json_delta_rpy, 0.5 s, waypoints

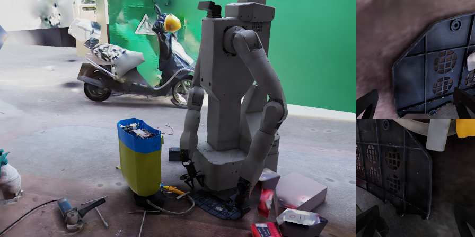R 235 134 47, -18 55 -82, 39 -72 -57, 89. L 124 445 41, 7 -25 -97, 35 -90 25, 89. Camera 942 1776 1176, -31 -89 -34, -94 33 0

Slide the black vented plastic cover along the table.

{"right": {"position": {"x": 1.6, "y": 1.9, "z": -5.4}, "rotation": {"roll": 0.1, "pitch": -0.2, "yaw": -0.1}}, "left": {"position": {"x": 2.4, "y": -3.9, "z": -11.4}, "rotation": {"roll": -0.6, "pitch": 0.5, "yaw": 0.2}, "grip": 1.00}}
